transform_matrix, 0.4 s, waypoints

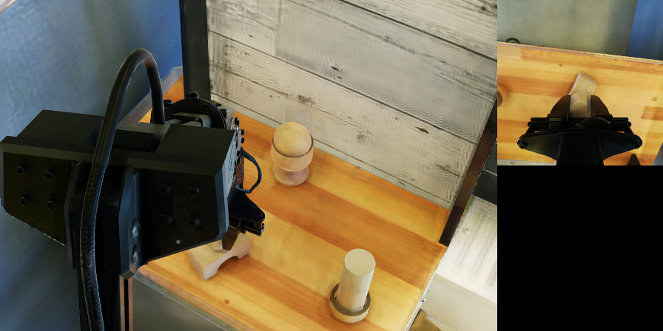R 293 136 57, 0 0 -100, -14 99 0, 28. Camera -15 -104 681, 50 33 -80, 55 -84 0
matrix: -0.990 -0.141 0.003 0.293 -0.141 0.990 0.004 0.136 -0.004 0.004 -1.000 0.057; gripper: 0.028

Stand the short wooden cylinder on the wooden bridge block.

matrix: -0.990 -0.139 0.002 0.292 -0.139 0.990 0.007 0.134 -0.003 0.007 -1.000 0.054; gripper: 0.000
